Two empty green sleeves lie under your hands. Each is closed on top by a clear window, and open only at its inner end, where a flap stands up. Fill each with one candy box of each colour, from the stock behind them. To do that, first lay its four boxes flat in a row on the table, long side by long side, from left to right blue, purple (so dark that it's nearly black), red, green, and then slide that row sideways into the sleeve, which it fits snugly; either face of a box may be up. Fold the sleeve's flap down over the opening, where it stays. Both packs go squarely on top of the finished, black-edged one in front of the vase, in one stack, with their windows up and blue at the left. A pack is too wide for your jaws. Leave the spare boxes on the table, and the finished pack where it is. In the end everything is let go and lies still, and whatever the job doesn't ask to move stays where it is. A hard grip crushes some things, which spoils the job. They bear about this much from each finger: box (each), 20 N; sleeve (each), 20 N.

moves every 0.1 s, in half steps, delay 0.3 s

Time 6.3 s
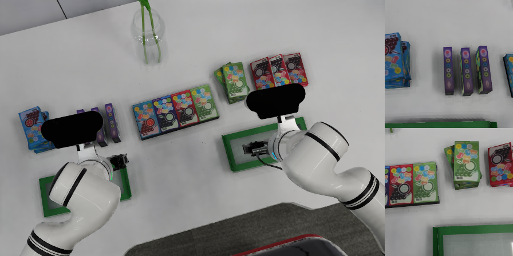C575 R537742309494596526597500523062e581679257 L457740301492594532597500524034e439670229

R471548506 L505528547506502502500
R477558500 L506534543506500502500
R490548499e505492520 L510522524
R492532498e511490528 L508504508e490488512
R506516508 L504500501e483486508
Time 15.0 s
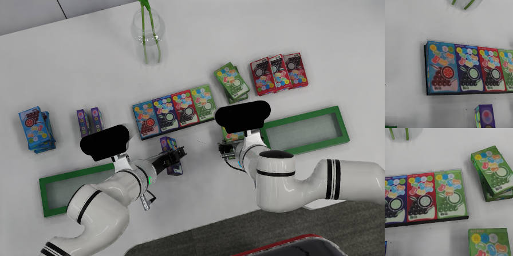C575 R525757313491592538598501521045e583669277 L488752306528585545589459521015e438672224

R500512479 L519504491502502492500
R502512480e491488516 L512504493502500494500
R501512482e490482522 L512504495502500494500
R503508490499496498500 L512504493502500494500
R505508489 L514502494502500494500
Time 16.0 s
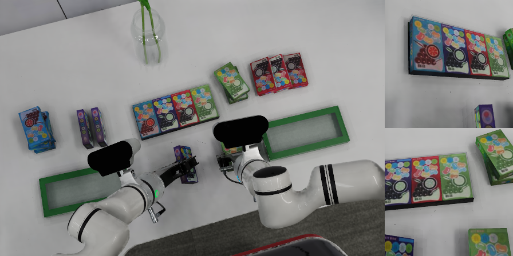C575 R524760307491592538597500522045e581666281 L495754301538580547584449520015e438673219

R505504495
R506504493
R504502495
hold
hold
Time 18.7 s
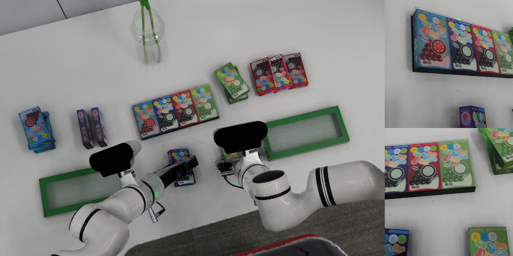C575 R525764306491593537597500524051e579665282 L495759302539579547583448519060e438673221

R528472549519500483500 L483488495
R535482560522500481500 L486480498
R535488562519498485500 L488476497
R535492560516498486500 L490476499
R536494562516498486500 L470482502498498508500
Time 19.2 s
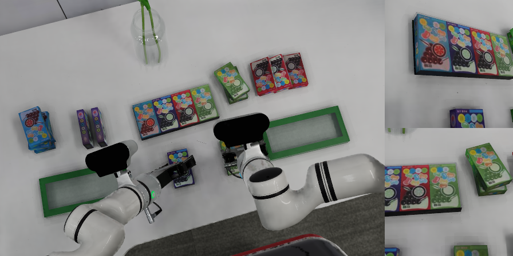C575 R529756314499589546597490523051e578662284 L494756302539579547583448519060e436672221

R538494565516500486500 L453484505496496513500
R535494562516500488500 L448484508496496515500
R527496551516498488500 L440488508496496513500
R523498542516498486500 L428490511496496513500
R519496536516498488500 L420492511496496515500
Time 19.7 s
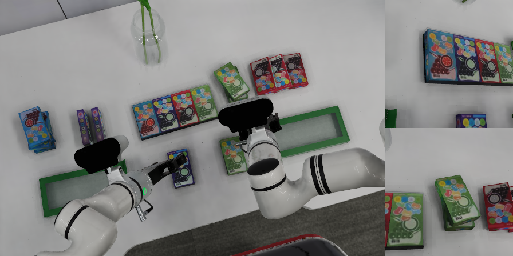C575 R538755328508582557595476521051e576661285 L488752302534582546585453522060e433670220

R509498521510498493500 L452494509497498510500
R502498507 L452494507498498508500
Re490492507 L438496507497498512500
Re492490508 L418496512496496515500e488488505
R499498504 L450496507498496508500e496496501
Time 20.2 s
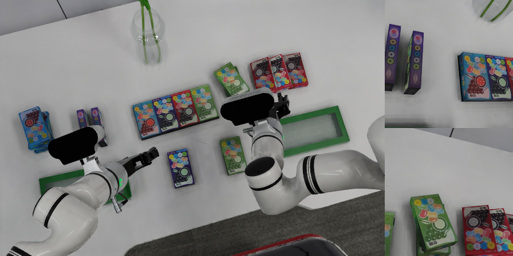C575 R543754337514574566592465519051e574662284 L473750304524586544589462525060e428666223

L453496505498496508500
L438496505495496511500
L421492513496496515500
L452494509497498510500
L452496507498498508500
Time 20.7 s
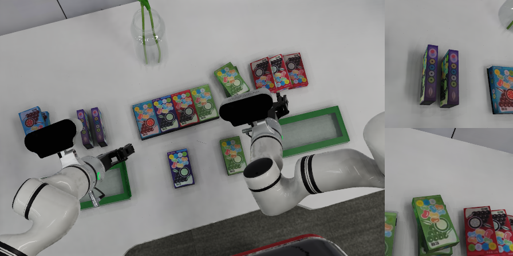C575 R542754337514573566592465519051e572661285 L456749306513590542592473530060e425663224

L437494509497496510500
L420492513496494513500e495490509
L452494509497498510500e500496506
L455496506497498510500
L446496508497498510500
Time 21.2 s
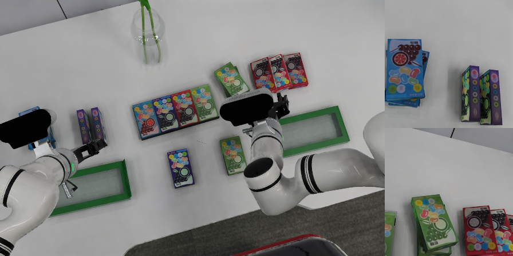C575 R543754337514573566592465519051e572661285 L440747309503592540593483533060e422659227

L438494507497496512500
L452494509498496508500
L473494507
L476496506498498506500
L476496506498498508500
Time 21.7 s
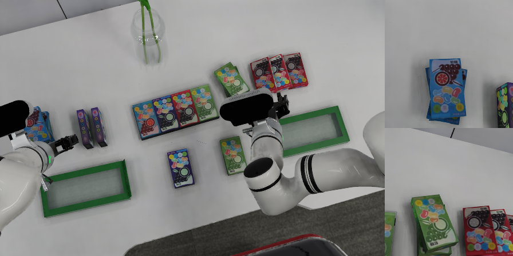C575 R543754337514573566592465519051e572661285 L428747310495593537593491535060e422657230

L476496506498498508500
L481498503
L483498501499500504500
L485498502501498504500
L486496504501498504500
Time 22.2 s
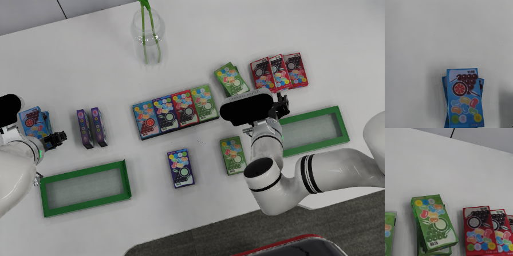C575 R543754337514573566592465519051e572661285 L423746311490593535593495537060e422655232

L487498503499500504500
L487498503
L489500501499500504500
L494498500
hold
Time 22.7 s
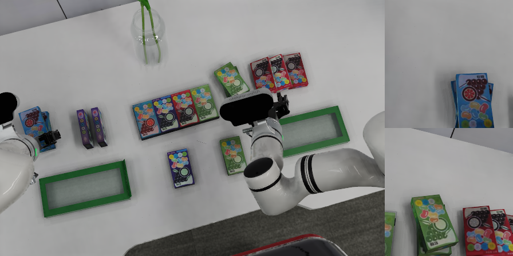C575 R543754337514573566592465519051e572661285 L420746312487593535593498538060e422655233

hold
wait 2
R498512520492504500500 L491504516
R499524541484506498500 L485506531
R498522543492504500500 L489508538
R496522530 L495510540
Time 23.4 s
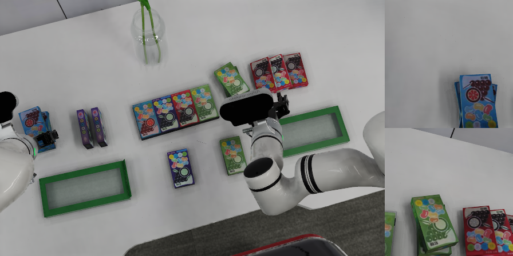C575 R543756338515575564592465519051e571661285 L418746312485593534593501538060e423654235

R498526516 L498516529
R498522514 L502516521
R497520510 L503520511
R498516508 L504520507
R497512503 L505520504501500498494
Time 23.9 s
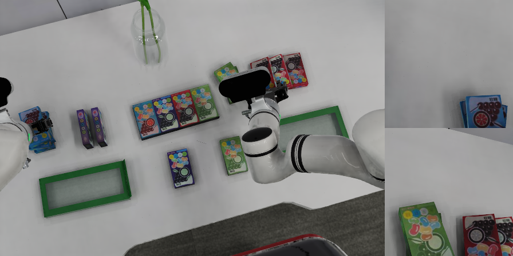C575 R544760347517577562592465519051e568661285 L414749319485593534593501538060e427654241

R496510501 L505518504501500498494
R494506498498500501495 L503512503501500498490
R495502496498500501495 L505508504501500498493
R497500497500500500489 L503504503500500500488
R498500499500500500491 L503502503500500500489
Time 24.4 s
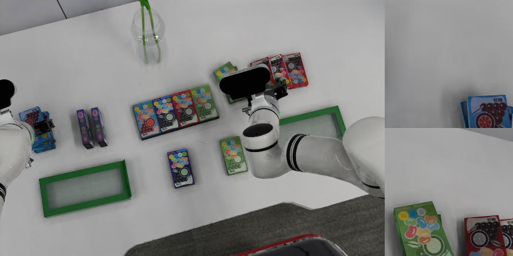C575 R544763349517577561592465519050e565662283 L414754320486593534593500538054e430655244

R498500499500500500493 L503500503502500501492
R498500499500500500494 L502500501500500500494
R499500498500500500494 L501502498500500500494
R499500498500500500504 L500500500500500500494
L500500500500500500504
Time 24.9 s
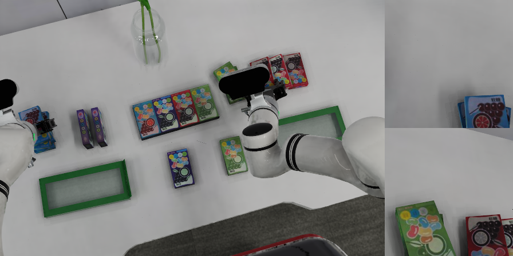C575 R544763349516578561592466519046e565662283 L415755320486593535593500538045e431655244

hold
R501482496 L500484500
R502466492 L500468500
R502450492498500506500 L522476489500504500500
R499444489494502513500 L547494474
R504462495495502509500 L538504475498504501500
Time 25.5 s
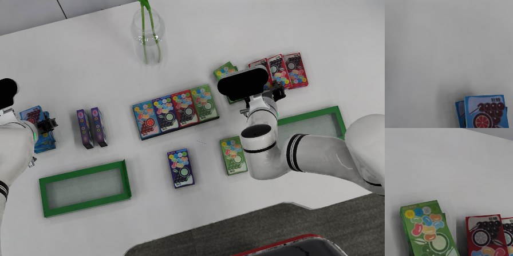C575 R542760347516578561592466520046e568661284 L416751321487593535593499538045e430655243

R495484480498502508500e527504499 L535504479499506502500
R476500452495502509500e516516488 L552502477
R465506438495500511500 L566504473500504500500
R478504461496498507500 L541504480
R478502461496498505500 L541504480498504501500
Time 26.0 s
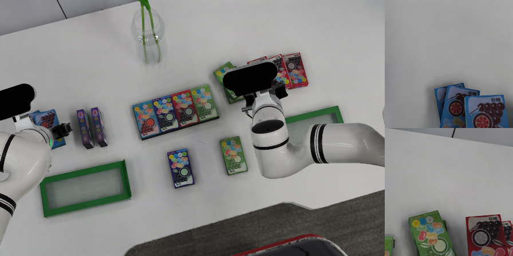C575 R540753343510581558595474520046e576657289 L426751317488593535594499535045e427657239

R474500451496500507500 L552502477499504502500
R462504437495498511500 L574502473500506500500e523530484
R478504461496500507500 L541502480e518524486
R478504461496500507500 L543504481498502499500
R472502451495500509500 L552502477500504500500
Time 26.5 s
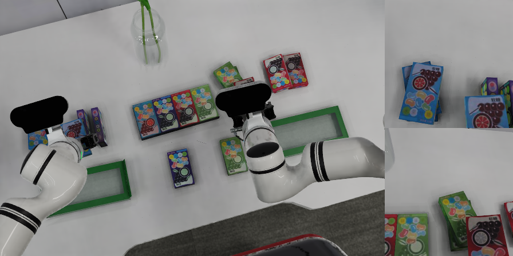C575 R531753329502583555597484521046e576660287 L442751311488593536595500532045e430661235

R460504435495498511500e487506494 L574502475500506500500
R478502459496500505500e487498501 L542502483
R474500461496498505500 L544502483500504500500
R469500454495498509500 L554502478
R458502436495498511500 L574504473500506500500
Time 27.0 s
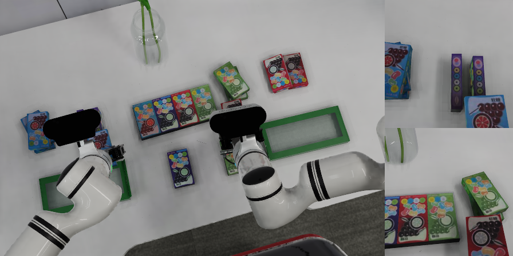C575 R524753318496585552597492521046e575662285 L455751306490593536596499529045e435666233

R478502459496500505500 L544502483
R475504456496498507500 L542506485
R475502456495500509500e487500496 L545512481500502500500e514500516
R470504450495498509500e482500497 L558514479e512496522
R475500464498496506500 L543506489
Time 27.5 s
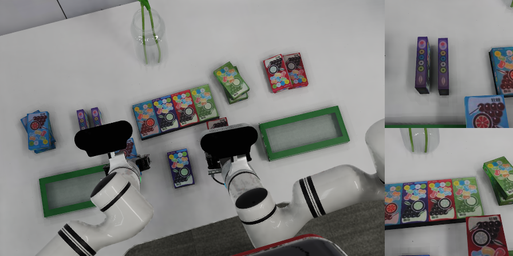C575 R518753309490586550598499521046e572664283 L467752302490593536596500527045e439669233

R484500475 L526504495500504500500
R492510485497500503500 L516512494
R496520493496500505500 L511516497e498486522
R500522494496500505500e503498503 L516518496500502500500e497482526
R501518496e501496504 L506512502
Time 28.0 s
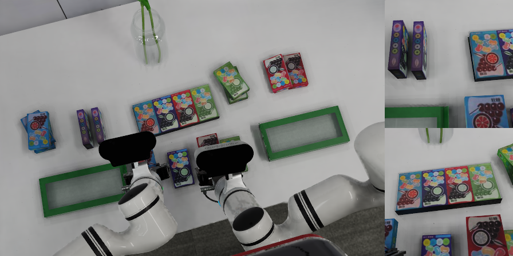C575 R512754300485586548597505522046e570665281 L476755298491593536597499525045e443669236

R500512500499500502500 L504510501501502502500
R499510498 L506508500
R500512494499498504500 L509508498501502498500e497486518
R501512496 L506508500e494482521
R503512497498500501500 L501506502499504502500
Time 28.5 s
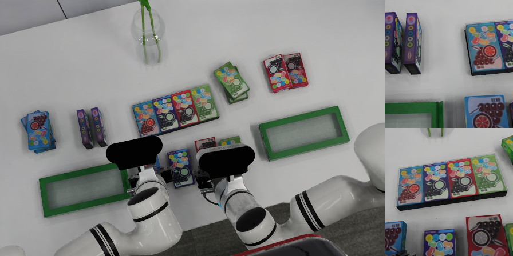C575 R511758299482587546597509521046e571665281 L479759297491593536597500524045e443668239

R502510499 L501504502
R502506499
R502504499
hold
hold
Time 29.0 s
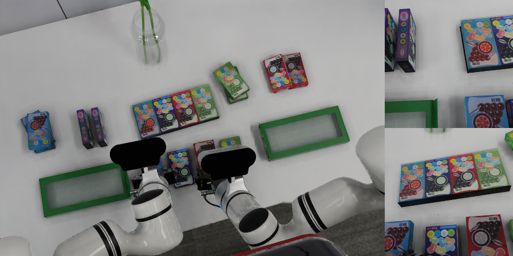C575 R511760299480587546597511522046e571666280 L480760297492593536597500522045e444666242

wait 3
R502510501506500493500 L501512498
R504518501512498489500 L501522496
R499518498508496492500 L501524496
R496518499 L501520498
R498514501 L500514500e500490515
R498508499 L500510500e499486518
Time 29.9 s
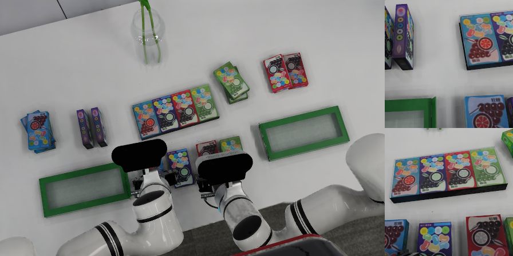C575 R512763298484586549597505523046e568667278 L480764296492593536598500522045e445666242

R498502499500500500514 L497502503502500501514
R498500501500500500506 L495500503502500501507
hold
hold
hold
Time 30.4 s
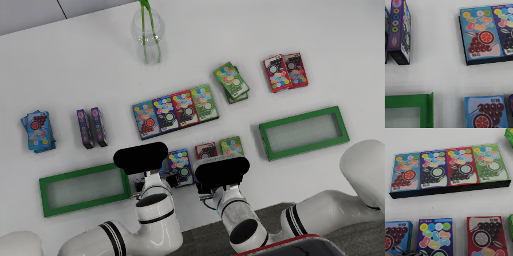C575 R512765298484585550597505523051e567668276 L481766296492593536598500522050e445666243

hold
hold
hold
R500498500 L500498500
R500488500 L500486500
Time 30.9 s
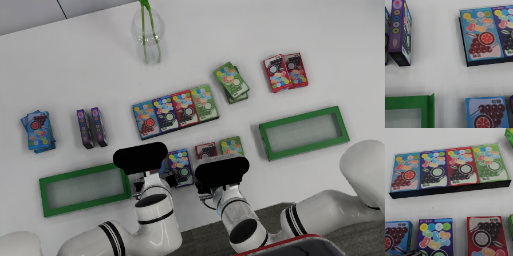C575 R512765299484585550597505523052e567668276 L480766296492593537598500522052e445666243

R500476500 L498476499
R503466503 L498468501
R505462504 L498464501
R508476508501484496494e512476530 L489462501497514503509e474470520
R513490512500468494494e527472537 L480464498494530507509e462460518
R520496516500464492488 L457472496495536509507
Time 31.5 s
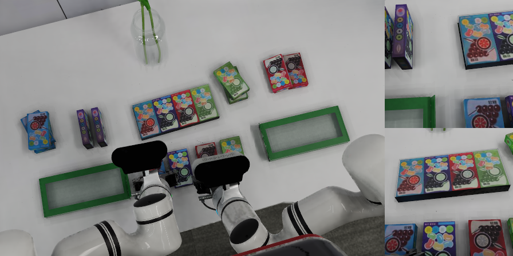C575 R511760298484586549597505523052e568666279 L481761296492593537598500521052e442664244

R522498517500464492488 L444478492496536507500
R522498517500462492488 L430486491493536509500
R524498519500464492489e560484515 L426490490493534509500
R528498520500464492493e568490509 L428494490493534509500e447466473
R533502516498468493500 L428496490494536507500e453472468
